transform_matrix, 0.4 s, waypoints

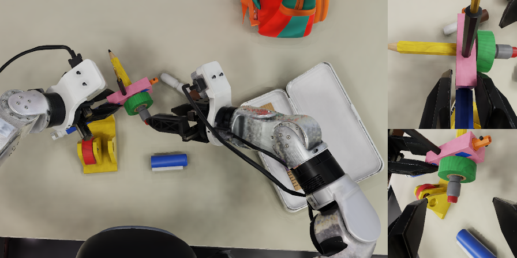R 319 19 82, 25 84 -47, 51 -53 -68, 60. L 342 104 79, 38 -66 -65, -84 -54 5, 17. Camera 60 -42 913, 28 2 -96, 6 -100 0
right matrix: 0.825 0.507 0.252 0.319 0.068 -0.531 0.845 0.019 0.562 -0.679 -0.472 0.082; gripper: 0.060
left matrix: 0.380 -0.842 0.383 0.342 -0.525 -0.538 -0.660 0.104 0.761 0.049 -0.646 0.079; gripper: 0.017

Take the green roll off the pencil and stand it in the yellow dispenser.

right matrix: 0.889 0.342 0.305 0.331 -0.076 -0.547 0.833 0.034 0.452 -0.764 -0.461 0.087; gripper: 0.061
left matrix: 0.380 -0.842 0.383 0.342 -0.525 -0.537 -0.660 0.104 0.761 0.050 -0.646 0.078; gripper: 0.000
